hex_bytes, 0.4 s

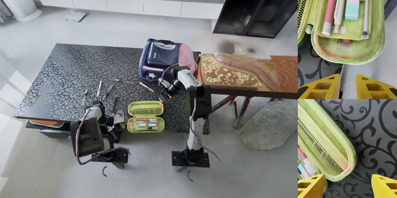R 94 855 519, -47 86 -18, 62 47 63, 54. L -163 894 355, 66 75 7, 12 -1 -99, 16. Camera 936, 0 86 52, 100 1 0

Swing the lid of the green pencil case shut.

81C8338888268268306D58097FF8397F7831802D66
